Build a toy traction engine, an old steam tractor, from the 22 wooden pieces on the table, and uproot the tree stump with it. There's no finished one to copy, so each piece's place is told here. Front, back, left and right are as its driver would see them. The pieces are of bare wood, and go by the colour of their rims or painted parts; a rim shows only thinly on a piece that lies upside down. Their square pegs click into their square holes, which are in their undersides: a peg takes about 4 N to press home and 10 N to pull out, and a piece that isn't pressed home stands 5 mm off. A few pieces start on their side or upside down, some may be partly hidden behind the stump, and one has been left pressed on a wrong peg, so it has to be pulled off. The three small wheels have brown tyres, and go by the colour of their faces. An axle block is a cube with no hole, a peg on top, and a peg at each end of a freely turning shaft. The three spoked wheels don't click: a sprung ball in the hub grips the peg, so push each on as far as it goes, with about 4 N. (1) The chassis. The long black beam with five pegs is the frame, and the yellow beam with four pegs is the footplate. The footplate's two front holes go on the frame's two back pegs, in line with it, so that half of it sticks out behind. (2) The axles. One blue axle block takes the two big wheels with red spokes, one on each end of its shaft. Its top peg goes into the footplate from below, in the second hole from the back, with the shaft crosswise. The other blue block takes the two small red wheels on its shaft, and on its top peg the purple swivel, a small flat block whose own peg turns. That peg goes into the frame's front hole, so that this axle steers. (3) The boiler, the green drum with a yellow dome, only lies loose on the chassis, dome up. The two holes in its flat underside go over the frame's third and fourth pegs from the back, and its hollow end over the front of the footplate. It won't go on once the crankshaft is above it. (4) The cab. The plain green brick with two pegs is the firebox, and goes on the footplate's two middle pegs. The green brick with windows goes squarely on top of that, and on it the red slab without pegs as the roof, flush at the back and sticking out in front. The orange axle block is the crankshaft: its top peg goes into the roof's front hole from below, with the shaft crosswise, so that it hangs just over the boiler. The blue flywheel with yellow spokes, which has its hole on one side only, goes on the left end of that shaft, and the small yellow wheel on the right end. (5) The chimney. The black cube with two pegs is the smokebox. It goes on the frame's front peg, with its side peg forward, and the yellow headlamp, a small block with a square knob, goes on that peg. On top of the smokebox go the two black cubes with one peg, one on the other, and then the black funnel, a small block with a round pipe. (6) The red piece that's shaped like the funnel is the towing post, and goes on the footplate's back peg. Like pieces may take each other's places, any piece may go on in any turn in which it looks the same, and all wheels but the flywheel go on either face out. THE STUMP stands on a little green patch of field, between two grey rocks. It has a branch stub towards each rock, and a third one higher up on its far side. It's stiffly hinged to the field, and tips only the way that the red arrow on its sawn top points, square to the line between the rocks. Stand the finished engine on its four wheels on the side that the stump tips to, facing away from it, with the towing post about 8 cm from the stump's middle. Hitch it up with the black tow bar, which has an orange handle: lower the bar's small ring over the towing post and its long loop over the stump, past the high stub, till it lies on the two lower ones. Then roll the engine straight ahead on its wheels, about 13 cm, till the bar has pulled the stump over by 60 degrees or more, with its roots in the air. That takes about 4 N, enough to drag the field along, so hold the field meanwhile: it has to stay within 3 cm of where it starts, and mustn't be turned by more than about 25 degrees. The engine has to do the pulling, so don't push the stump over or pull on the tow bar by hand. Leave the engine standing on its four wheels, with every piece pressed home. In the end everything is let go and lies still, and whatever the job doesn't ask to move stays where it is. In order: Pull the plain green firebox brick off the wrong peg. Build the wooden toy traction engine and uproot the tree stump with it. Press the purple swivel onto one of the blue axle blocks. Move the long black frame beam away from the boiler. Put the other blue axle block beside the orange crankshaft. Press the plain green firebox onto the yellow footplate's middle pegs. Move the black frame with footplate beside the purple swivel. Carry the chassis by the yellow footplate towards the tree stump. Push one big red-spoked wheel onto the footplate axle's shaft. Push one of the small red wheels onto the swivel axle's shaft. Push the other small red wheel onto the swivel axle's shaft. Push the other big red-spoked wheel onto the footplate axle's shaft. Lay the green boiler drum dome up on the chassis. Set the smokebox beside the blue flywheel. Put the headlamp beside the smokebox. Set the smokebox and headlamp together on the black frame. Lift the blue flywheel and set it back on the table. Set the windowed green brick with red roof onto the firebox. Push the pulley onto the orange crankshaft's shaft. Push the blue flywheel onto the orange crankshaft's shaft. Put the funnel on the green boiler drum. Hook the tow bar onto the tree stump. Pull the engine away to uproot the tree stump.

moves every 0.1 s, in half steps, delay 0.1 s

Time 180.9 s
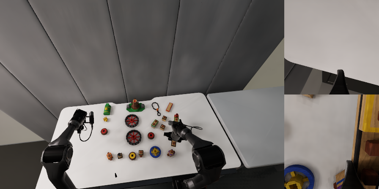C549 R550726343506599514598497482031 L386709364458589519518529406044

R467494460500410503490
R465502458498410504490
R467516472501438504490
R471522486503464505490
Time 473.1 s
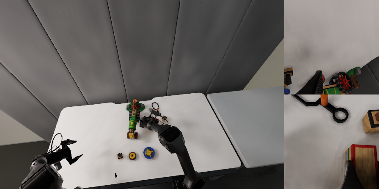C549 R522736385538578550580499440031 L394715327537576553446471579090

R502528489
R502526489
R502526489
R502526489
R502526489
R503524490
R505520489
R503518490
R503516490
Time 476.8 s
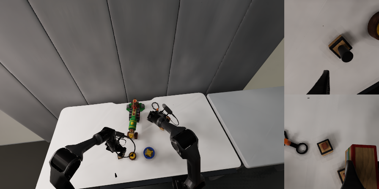C549 R541715377549578539558504418031 L460728322509599486587485453075

R498498504 L610538510532598507500
L601536511526576501500
L565522512517544500500
L535508512510522497500
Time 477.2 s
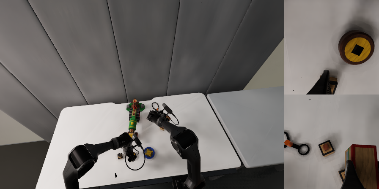C549 R541714378548578539558505418031 L476735322499600497552498415075

L515498511508510497500
L510496510507506495500
L511496509505504497500
L511496509505504497500
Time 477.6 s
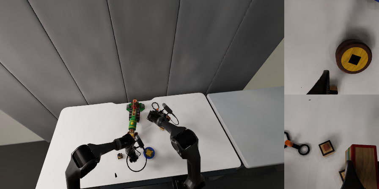C549 R541714378548578539558505418031 L478736322499600498548499412075

L509496506
L507496503
L504498502
hold
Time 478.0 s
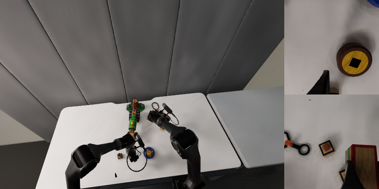C549 R541714378548578539558505418031 L479736323500600500546500411075

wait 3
L498518501
L497536502500498500500
L496552501
L492560499
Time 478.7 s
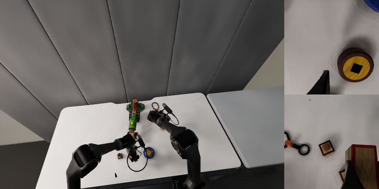C549 R541714378548578539558505418031 L480738324502600501546500411075

L488554497
L488546497
L488530497
L489518495
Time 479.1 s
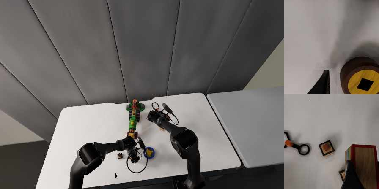C549 R541714378548578539558505418031 L480745324502600501545500411075

L488510494498496504500
L488508494498496504500
L488510494497496502500
L487510492497496502500
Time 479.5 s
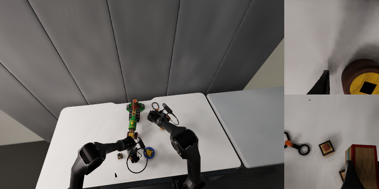C549 R541714378548578539558505418031 L480746324502600502545501411075

L491508494497496502460
L493504497498496501460
L496502498498498501460
L497500500498498501460
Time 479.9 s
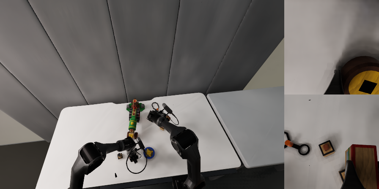C549 R541714378548578539558505418031 L479747323501600501546501411051

L497500500500498500460
L497500500500500500460
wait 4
R469506473493486510490 L500482497
R437510446484474519490 L502464496
